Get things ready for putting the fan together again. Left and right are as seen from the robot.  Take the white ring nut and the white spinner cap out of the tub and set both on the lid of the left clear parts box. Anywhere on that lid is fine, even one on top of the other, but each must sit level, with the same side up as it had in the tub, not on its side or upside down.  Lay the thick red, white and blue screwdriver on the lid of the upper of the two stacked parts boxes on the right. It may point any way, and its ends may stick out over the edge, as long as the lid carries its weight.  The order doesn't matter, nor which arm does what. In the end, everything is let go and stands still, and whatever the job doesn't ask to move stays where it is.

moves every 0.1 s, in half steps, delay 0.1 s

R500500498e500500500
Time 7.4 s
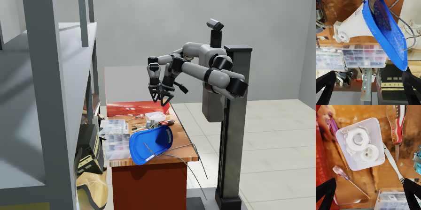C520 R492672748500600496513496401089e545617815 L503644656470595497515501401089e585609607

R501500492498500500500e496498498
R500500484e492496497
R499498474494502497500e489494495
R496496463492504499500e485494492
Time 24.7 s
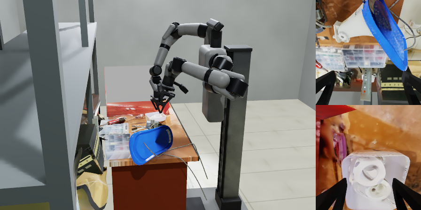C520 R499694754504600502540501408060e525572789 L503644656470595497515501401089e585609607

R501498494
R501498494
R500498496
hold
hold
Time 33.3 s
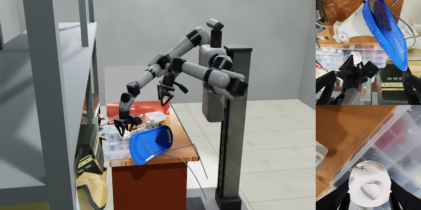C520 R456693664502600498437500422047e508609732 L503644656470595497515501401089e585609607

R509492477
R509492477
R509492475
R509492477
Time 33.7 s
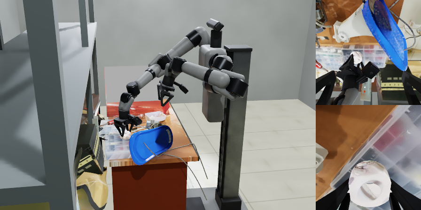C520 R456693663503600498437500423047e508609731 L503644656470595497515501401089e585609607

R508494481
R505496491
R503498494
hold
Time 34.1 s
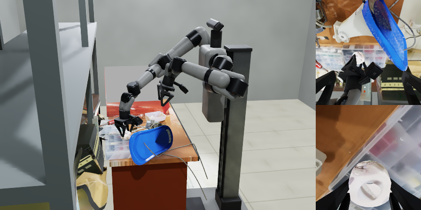C520 R457692661503600497437500422047e508609730 L503644656470595497515501401089e585609607

R500502498
R500506498
R500510500
R498512500
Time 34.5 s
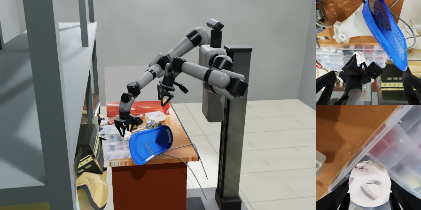C520 R457693661503600498437500422047e508609729 L503644656470595497515501401089e585609607

R498510498
R500506498
R498506496
R498508498
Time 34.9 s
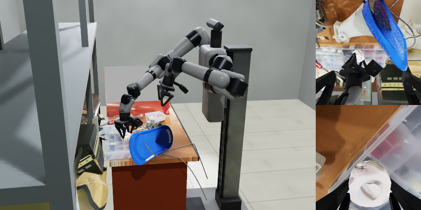C520 R457694662504600498437501422047e509610729 L503644656470595497515501401089e585609607

R498508498
R498508498
R496508498
R500500500
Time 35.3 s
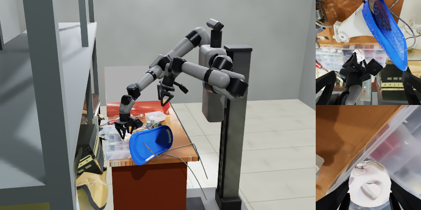C520 R457695661503600498437501422047e509610728 L503644656470595497515501401089e585609607

R500500500
hold
R493504509
R491504511
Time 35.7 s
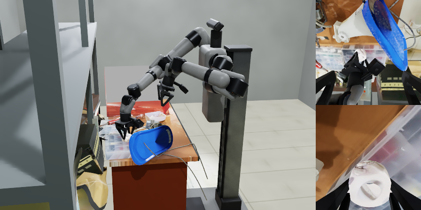C520 R459695660504600497438500422047e509610728 L503644656470595497515501401089e585609607

R493504509
R493502509502502500515
R496498504500500500515
R495462506500500500514
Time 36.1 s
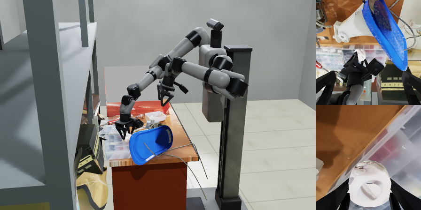C520 R458695661504600498437501422057e509608729 L503644656470595497515501401089e585609607

R500426500
R496402536504484504500
R493406576505470509500
R488416607507468509500
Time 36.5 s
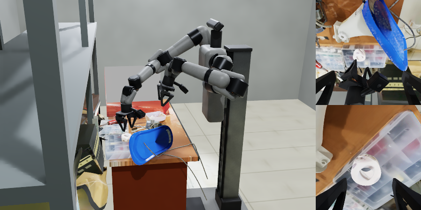C520 R461677661502600495448496414060e506601738 L503644656470595497515501401089e585609607

R485420615507468509500
R489454577507482505500
R492486539506496501500
R503506512
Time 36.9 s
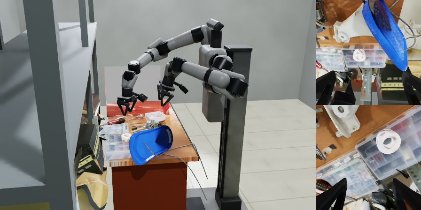C520 R458666674497600497462496408060e505593752 L503644656470595497515501401089e585609607

R503506512
R501506512
R501506512
R501506510
R499504508
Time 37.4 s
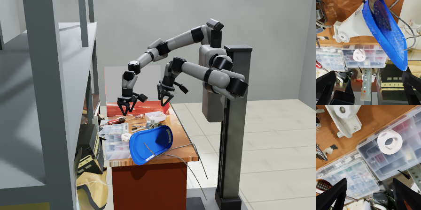C520 R459667674498600498461497408060e505593752 L503644656470595497515501401089e585609607

R499502506
hold
hold
hold
